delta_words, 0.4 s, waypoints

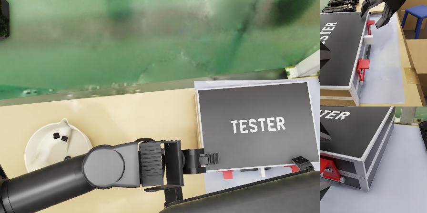R 379 828 -44, -21 73 65, 25 69 -68, 60. L 132 756 -15, 72 69 5, -69 72 -5, 0. Camera 904, 0 99 15, 100 0 0

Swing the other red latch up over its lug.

R right 4 up 21 near 11 open 1 L right 0 tipaway 0
